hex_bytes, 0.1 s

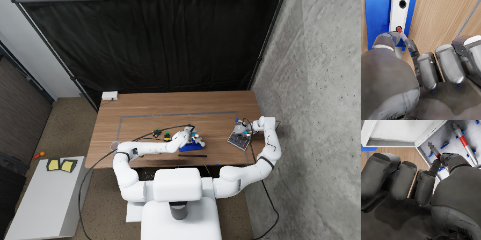R 449 1324 705, 30 93 21, 83 -14 -54, 4, tips -55 -157 226, -54 -168 228, -30 -144 134, -9 -147 131, 10 -154 123. L 60 1270 655, -25 97 7, 32 2 95, 16, tips -58 155 221, -57 179 222, -30 153 127, -9 155 123, 10 161 115. Camera 1392, -1 84 54, 100 1 0

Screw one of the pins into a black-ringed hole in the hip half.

800800800800800800FC78008008008008008008008008008008008008008008008028047EA7C47ED8DFCF7800800800800800800800800800800800800800800800
